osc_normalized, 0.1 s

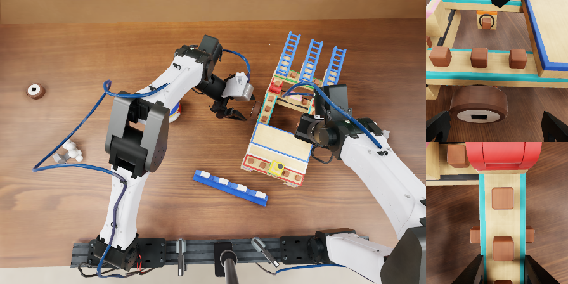R 310 -245 92, 37 -10 -92, -36 -93 -4, 31. L 380 -76 91, -30 -80 -52, -93 36 -2, 67. Camera 61 29 780, 30 -1 -95, -2 -100 0

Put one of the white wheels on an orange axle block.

[0.003, 0.001, -0.019, 0.001, -0.009, 0.000, 1.00, 0.003, 0.001, 0.013, -0.004, 0.003, 0.001, -0.48]
